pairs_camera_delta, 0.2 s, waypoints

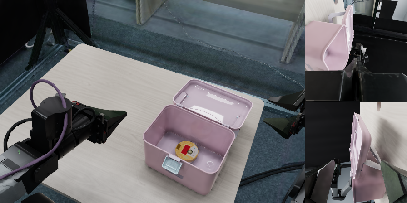R 350 25 875, -71 -44 55, 8 73 68, 82. L -80 31 727, 50 -41 77, 14 -83 -54, 0. Camera 771, 0 -68 -73

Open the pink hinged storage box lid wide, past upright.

R: position x=+3 y=+13 z=-2 rotation rx=-1.0 ry=-3.3 rz=+1.2 grip=+1
